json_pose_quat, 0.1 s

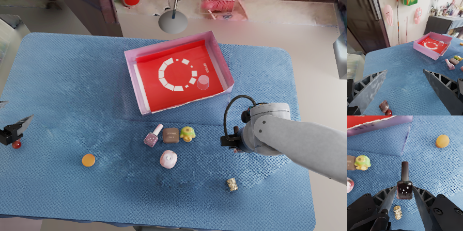R 350 -205 78, 17 3 -98, 13 -99 0, 34. L 363 392 194, 76 -33 -56, -40 -92 0, 83. Camera 103 -28 841, 39 3 -92, 6 -100 0
{"right": {"position": [0.350, -0.205, 0.078], "rotation": [0.008, -0.994, -0.066, -0.087], "gripper": 0.034}, "left": {"position": [0.363, 0.392, 0.194], "rotation": [0.094, 0.864, -0.183, 0.459], "gripper": 0.083}}

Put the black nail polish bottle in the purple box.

{"right": {"position": [0.358, -0.199, 0.083], "rotation": [0.006, -0.994, -0.066, -0.086], "gripper": 0.000}}
